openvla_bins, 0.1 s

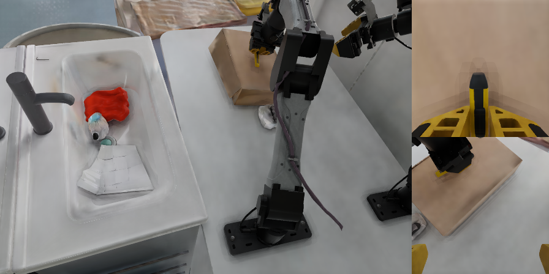R 378 -274 813, -68 2 73, 56 -62 54, 94. L 166 -279 932, -23 29 93, 97 19 19, 13. Camera 670, 9 -59 -80

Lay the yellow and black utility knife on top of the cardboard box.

128 128 128 128 128 128 255 128 129 130 128 128 128 0
